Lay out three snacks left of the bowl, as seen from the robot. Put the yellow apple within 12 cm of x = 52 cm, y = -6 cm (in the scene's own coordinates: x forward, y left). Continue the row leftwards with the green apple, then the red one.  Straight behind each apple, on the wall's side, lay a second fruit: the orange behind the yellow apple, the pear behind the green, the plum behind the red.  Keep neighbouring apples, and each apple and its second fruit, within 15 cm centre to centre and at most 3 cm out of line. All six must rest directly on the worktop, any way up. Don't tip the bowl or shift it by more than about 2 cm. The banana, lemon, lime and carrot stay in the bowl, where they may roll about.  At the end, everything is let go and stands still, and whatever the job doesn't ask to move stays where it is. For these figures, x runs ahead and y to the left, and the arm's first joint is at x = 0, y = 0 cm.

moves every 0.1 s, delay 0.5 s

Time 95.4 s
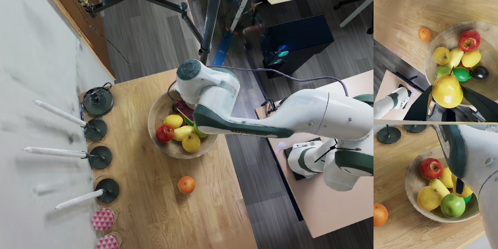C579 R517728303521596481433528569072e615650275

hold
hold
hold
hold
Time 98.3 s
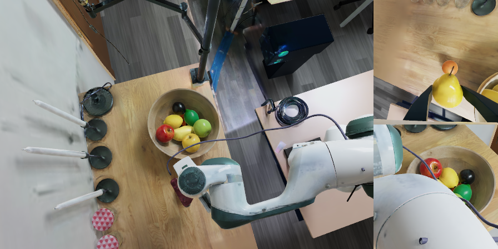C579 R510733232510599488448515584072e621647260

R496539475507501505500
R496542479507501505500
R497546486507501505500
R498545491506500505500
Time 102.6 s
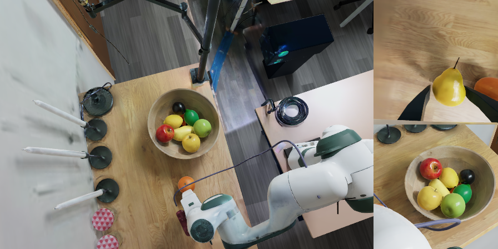C579 R510768208500600500454500589083e609653253

R501420517499504500500
R504438528498504500500
R506460535496504500500
R507480539495504499500
R507495530495502498500
R508500531495502498500
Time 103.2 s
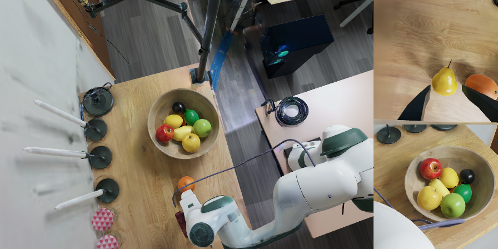C579 R509753211500600503456497590083e613651254

R509500532495501498500
R510498536495502499500
R509497530495501499500
R510495531494501500500
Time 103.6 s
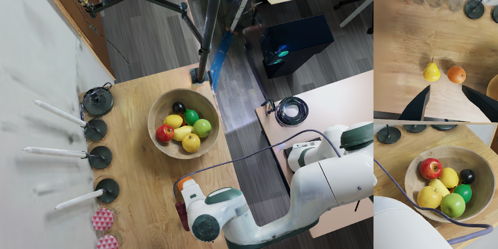C579 R509741222499600504461496592083e620647257

R510495533494501500500
R510495537495502500500
R509496530495501500500
R508496530494501500500
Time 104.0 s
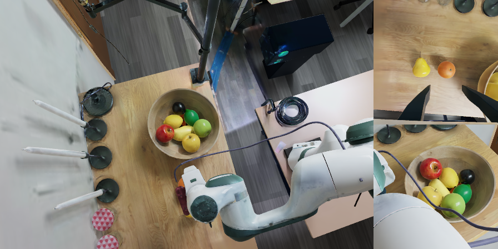C579 R509741235500600505465496594083e623646259

R508496531494501500500
R508496536494502500500
R508497529495501500500
R508496530495501500500
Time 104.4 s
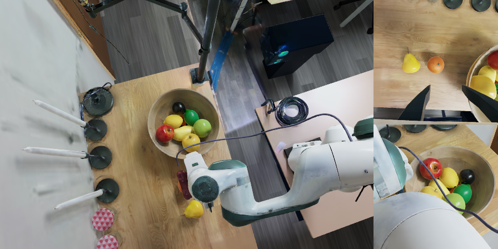C579 R511740248500600505469496595083e626645261

R508496531494502501500
R508495535494502501500
R507496528494501501500
R507496530494501501500
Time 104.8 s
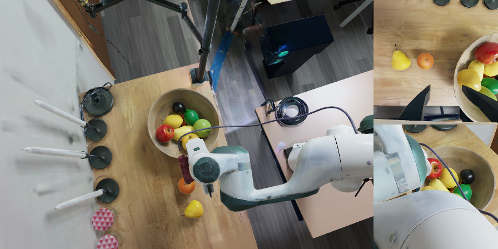C579 R511739258501600504471496596083e628644263

R506496531495501501500
R506496533495502501500
R505496527495501501500
R504496524495500501500
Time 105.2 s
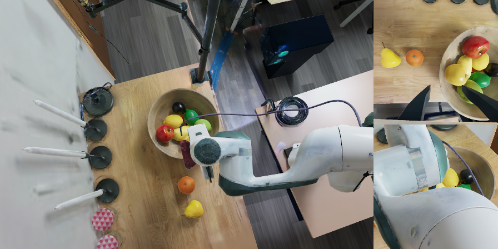C579 R513738272501600504476496597083e629644265

R503495520495500501500
R501495517495500501500
R500495514495499501500
R499495511495499501500
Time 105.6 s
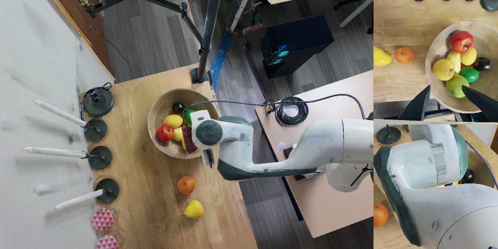C579 R514737284501600504480496598083e630644266

R498496508495499501500
R497496505495499502500
R496497504495498502500
R496497504495498502500
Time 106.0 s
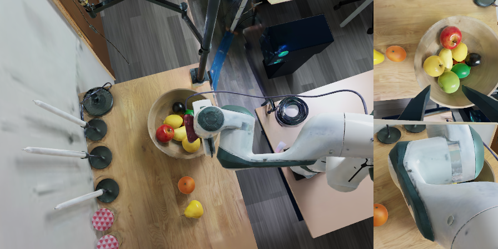C579 R516736292502600504482496598083e630644267

R496497505495498501500
R496497503495498501500
R496498501495498501500
R495499498495498502500
